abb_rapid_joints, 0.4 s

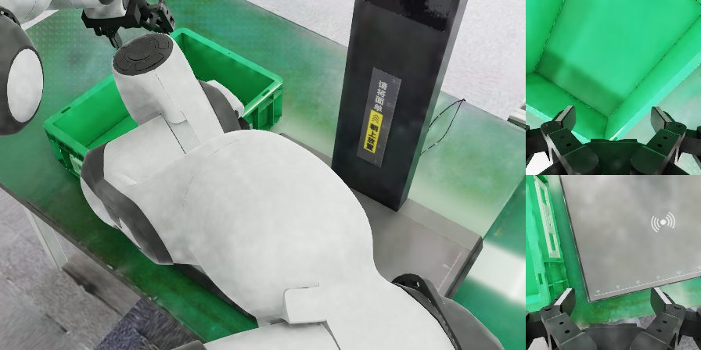R joints 27 22 24 -105 -25 131 34, 456 241 214, 22 -1 -97, -22 -97 -4, 85. L joints 23 29 5 -93 -10 132 135, 658 570 222, 22 1 -98, -53 84 -11, 85. Camera 40 -168 949, 52 38 -77, 59 -81 0
T_ROB_R: MoveAbsJ [27.3,22.1,24.4,-104.9,-25.2,130.8,33.7], vmax, fine, tool0;
T_ROB_R: g_MoveTo 84.9;
T_ROB_L: MoveAbsJ [23.4,28.6,4.6,-92.5,-10.2,132.4,135.3], vmax, fine, tool0;
T_ROB_L: g_MoveTo 85.0;

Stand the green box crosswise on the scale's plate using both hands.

T_ROB_R: MoveAbsJ [39.5,39.0,19.1,-84.4,-40.1,128.4,34.1], vmax, fine, tool0;
T_ROB_L: MoveAbsJ [46.0,43.7,-20.6,-80.7,1.4,142.0,166.1], vmax, fine, tool0;
